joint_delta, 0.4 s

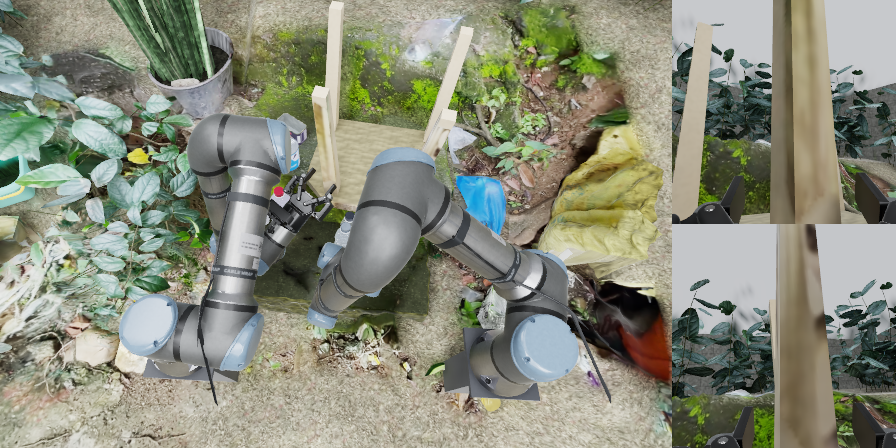R joints -14 -148 -109 -178 31 257, 429 -168 120, 80 -34 49, -35 -93 -8, 69. L joints -95 -163 -121 132 59 -18, 441 75 111, 70 -58 41, -65 -76 4, 78. Camera -153 29 950, 47 1 -88, 5 -100 2

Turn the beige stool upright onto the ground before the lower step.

R453502515409489590486 L462530528431533521487
